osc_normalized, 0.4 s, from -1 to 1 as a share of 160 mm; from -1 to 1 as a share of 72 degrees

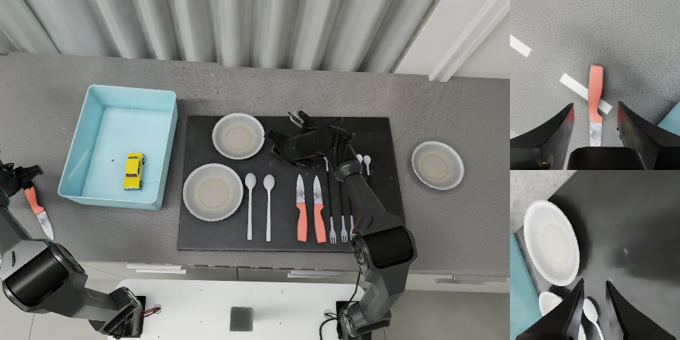R 403 -75 55, 20 51 -84, -30 -78 -55, 23. L 267 554 87, 18 20 -96, 57 -82 -6, 45. Camera 0 -1 921, 38 -2 -93, 3 -100 3

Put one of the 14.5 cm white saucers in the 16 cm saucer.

[0.029, -0.001, -0.004, 0.016, -0.003, -0.011, 0.51, 0.000, 0.000, 0.000, 0.000, 0.000, 0.000, 0.08]
